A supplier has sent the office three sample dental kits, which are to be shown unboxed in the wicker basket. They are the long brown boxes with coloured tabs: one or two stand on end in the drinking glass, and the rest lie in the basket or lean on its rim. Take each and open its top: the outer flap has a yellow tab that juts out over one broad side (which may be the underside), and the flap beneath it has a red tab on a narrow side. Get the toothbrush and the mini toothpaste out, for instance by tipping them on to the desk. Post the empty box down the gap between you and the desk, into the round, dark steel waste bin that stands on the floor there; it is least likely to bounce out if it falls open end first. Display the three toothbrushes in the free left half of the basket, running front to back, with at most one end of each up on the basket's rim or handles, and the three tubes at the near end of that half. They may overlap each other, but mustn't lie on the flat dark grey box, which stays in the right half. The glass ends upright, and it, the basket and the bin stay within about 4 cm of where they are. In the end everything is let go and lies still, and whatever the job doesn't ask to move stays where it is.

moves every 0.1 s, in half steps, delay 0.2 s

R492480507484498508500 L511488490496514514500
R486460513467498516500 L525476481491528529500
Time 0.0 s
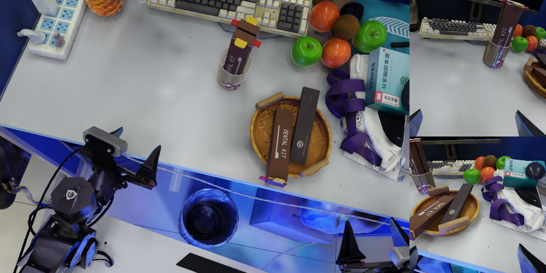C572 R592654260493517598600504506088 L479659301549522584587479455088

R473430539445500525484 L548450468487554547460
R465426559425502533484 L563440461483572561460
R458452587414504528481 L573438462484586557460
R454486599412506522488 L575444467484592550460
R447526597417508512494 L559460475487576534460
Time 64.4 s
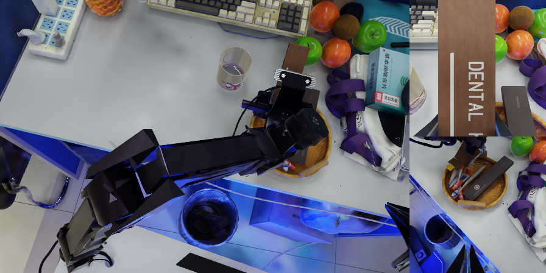C572 R593641265460563566584497554000 L557660330528545585596492472044

R496498501 L493486505504496499490
R494500502 L498480513
R496500501 L503478520
L504476524
L506482523
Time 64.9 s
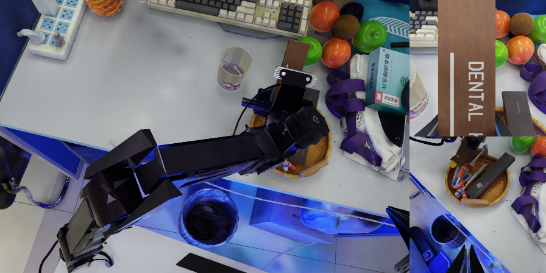C572 R593641264458563566585501553000 L557657331527543586596491474044

L514488529
L520492533499506503490
L529498541497508503490
L535498547497508503490
L533498552497508503490
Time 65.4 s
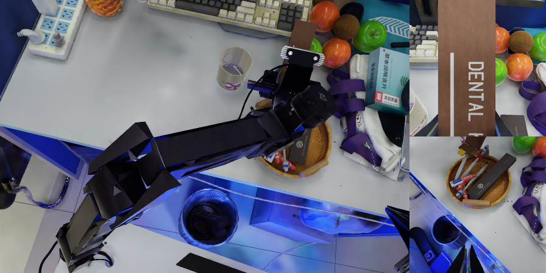C572 R593641264458563565584501553000 L560651339528542587596491474044

L529496553499508503490
L524494555499508503490
L520494559497506503490
L518498551
L515502543
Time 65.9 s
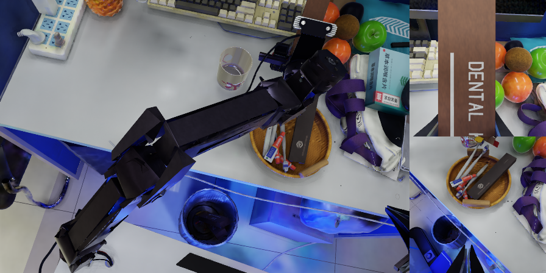C572 R593641264457563565584502553000 L566648354531542586595491471044

L512508521
L506510506
L506508498
L506506498
L506506498
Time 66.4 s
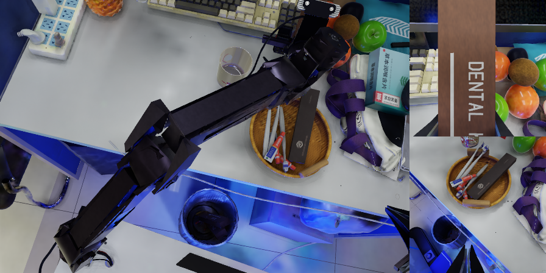C572 R593641264457563565584502553000 L567647361530543585595492470044

L506506498
L504506499
L504504499
hold
hold
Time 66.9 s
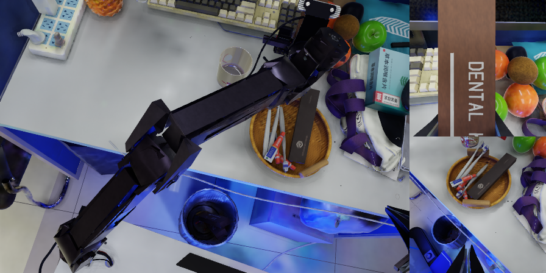C572 R593641264457563565584502553000 L568648361531544584595492469044

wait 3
L500476487501504496490
L500452475502506493490
L504428439507530470490
L509414410512552449490
L503408393518562441490
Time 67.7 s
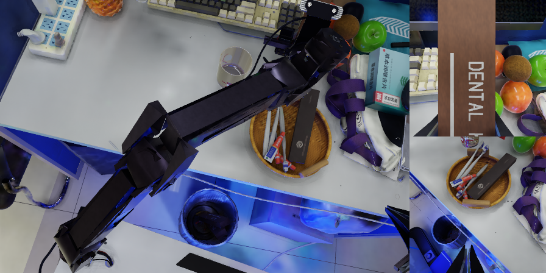C572 R593641264457563565584502553000 L568645357536543582593489465044

L490408385523560443490
L471420381525554451490
L460428380525550457490
L450438380527546463490
L441446379527544467490
